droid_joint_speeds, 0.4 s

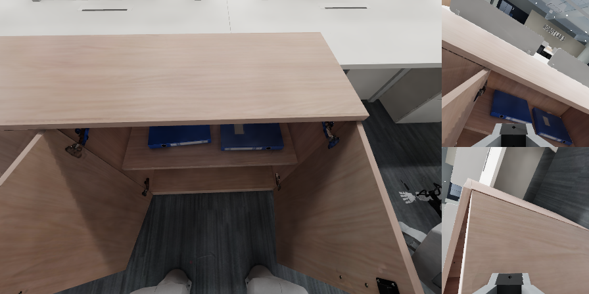R joints -11 -50 -22 -101 26 96 78, 224 -415 836, 82 29 -49, -37 -39 -84, 0. L joints 4 -34 23 -74 -28 95 46, 254 410 955, 88 -24 -41, -1 -88 48, 0. Camera 221 -11 1248, 48 -3 -88, -4 -100 1

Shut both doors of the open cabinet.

[0.00, 0.00, 0.00, 0.00, 0.00, 0.00, 0.00, 1.00, -0.36, 0.10, 0.59, 0.24, -0.28, -0.33, 0.05, 1.00]
